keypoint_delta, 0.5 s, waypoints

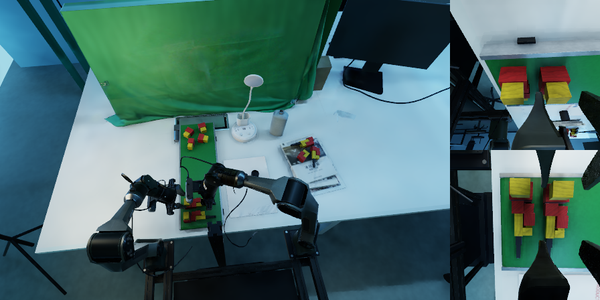R -101 930 343, -26 96 -3, -10 0 100, 46. L -194 948 339, 49 87 5, -6 -2 100, 49. Camera 1040, -1 85 53, 100 2 0

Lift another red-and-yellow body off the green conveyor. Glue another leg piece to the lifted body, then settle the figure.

R542461583457497533536497543 L505511598489463576399538607
